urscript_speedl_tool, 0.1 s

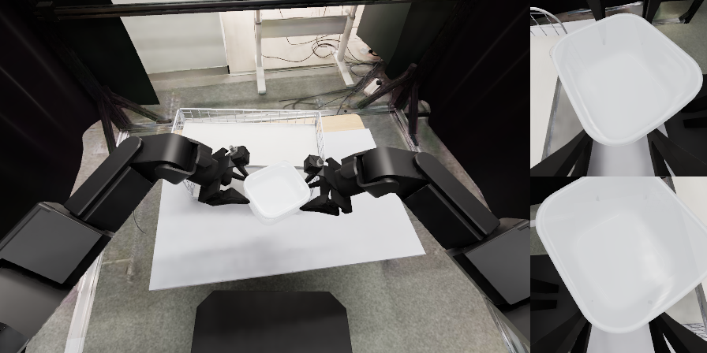R 89 475 225, -69 73 3, 7 2 100, 52. L -43 460 235, 71 70 -3, -4 0 -100, 52. Base. Camera 723, 0 86 50, 100 0 0

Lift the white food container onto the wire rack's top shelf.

speedl(in_tool([0.049, 0.005, 0.012, 0.01, 0.04, -0.04]), a=5) # right
rq_move(124) # right
speedl(in_tool([-0.011, -0.002, -0.032, 0.01, 0.03, -0.01]), a=5) # left
rq_move(122) # left
set_base([0.000, 0.000, 0.00])
